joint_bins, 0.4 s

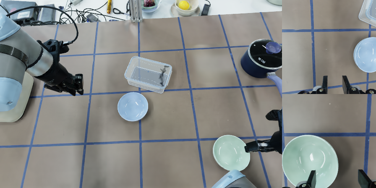R joints 40 -122 147 -109 -83 -51, 251 -416 108, 1 17 -99, 1 -99 -17, 71. L joints -88 -87 -112 -70 79 3, 454 210 223, 0 -19 -98, 1 -98 19, 26. Camera 165 -38 793, 43 3 -90, -3 -100 -5

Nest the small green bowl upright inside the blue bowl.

127 136 137 110 128 127 122 128 128 128 128 128 128 77
